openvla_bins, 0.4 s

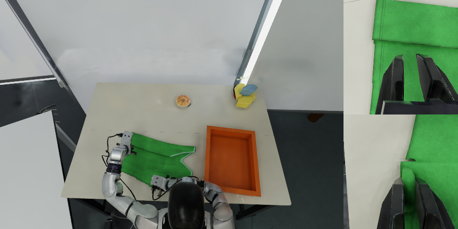R -88 375 1074, -69 25 68, 23 -81 54, 12. L -222 175 1116, 14 -1 99, 97 20 -14, 15. Camera 1122, 0 -55 -84

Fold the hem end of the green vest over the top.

123 126 105 129 133 134 0 128 128 128 128 128 128 42
